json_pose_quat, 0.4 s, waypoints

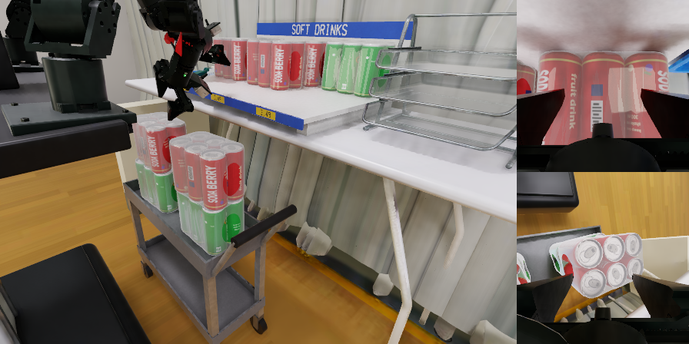R 248 57 22, -14 56 -81, 17 82 54, 86. L 545 210 103, 85 -5 -53, 5 100 -1, 86. Camera -86 -667 205, 61 65 -45, 73 -68 2
{"right": {"position": [0.248, 0.057, 0.022], "rotation": [0.093, -0.062, -0.950, -0.290], "gripper": 0.086}, "left": {"position": [0.545, 0.210, 0.103], "rotation": [0.484, 0.021, 0.874, -0.016], "gripper": 0.086}}

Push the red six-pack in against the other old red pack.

{"right": {"position": [0.245, 0.054, 0.027], "rotation": [0.098, -0.064, -0.950, -0.289]}, "left": {"position": [0.533, 0.213, 0.113], "rotation": [0.494, 0.024, 0.868, -0.039]}}
